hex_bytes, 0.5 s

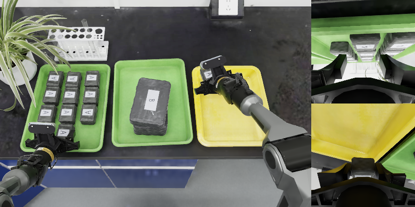R 198 793 519, -8 77 64, -95 14 -29, 53. L -323 825 334, 2 64 77, -100 -2 5, 62. Camera 896, -1 88 48, 100 1 0

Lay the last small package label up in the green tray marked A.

66DA065FB7B85E23E1DC15DB6888498E8667BE0019
